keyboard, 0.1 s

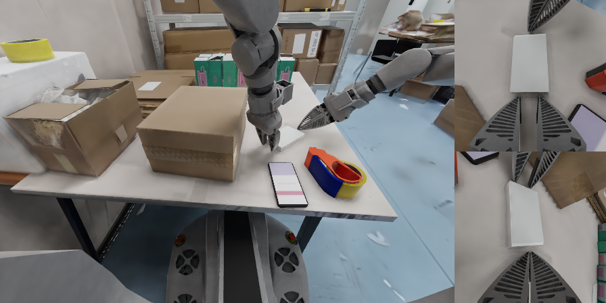R 282 383 617, -63 73 26, -41 -60 69, 0. L 136 382 509, 23 93 28, 61 9 -79, 33. Base. Camera 1162, -1 63 78, 100 2 0

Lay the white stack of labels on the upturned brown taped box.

R> a1 w1 L> f1
